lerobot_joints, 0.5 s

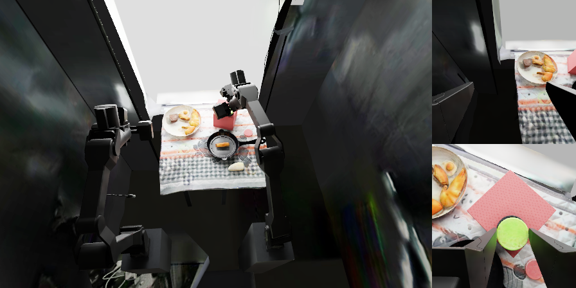R joints 11 133 126 -55 -6 -12, 546 -125 140, 44 20 -88, 42 -91 0, 34. L joints 1 70 74 -43 0 1, 357 255 297, 77 1 -63, 1 -100 -1, 86. Camera -159 -20 984, 53 -3 -85, -6 -100 0
{"right_j1.pos": 11.1, "right_j2.pos": 132.7, "right_j3.pos": 125.9, "right_j4.pos": -55.5, "right_j5.pos": -6.4, "right_j6.pos": -12.1, "right_grip.pos": 40, "left_j1.pos": 1.0, "left_j2.pos": 70.0, "left_j3.pos": 73.7, "left_j4.pos": -42.8, "left_j5.pos": 0.2, "left_j6.pos": 0.5, "left_grip.pos": 100}

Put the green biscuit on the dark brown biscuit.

{"right_j1.pos": 11.0, "right_j2.pos": 133.2, "right_j3.pos": 124.7, "right_j4.pos": -53.6, "right_j5.pos": -6.4, "right_j6.pos": -12.1, "right_grip.pos": 65, "left_j1.pos": 1.0, "left_j2.pos": 70.0, "left_j3.pos": 73.7, "left_j4.pos": -42.8, "left_j5.pos": 0.2, "left_j6.pos": 0.5, "left_grip.pos": 100}
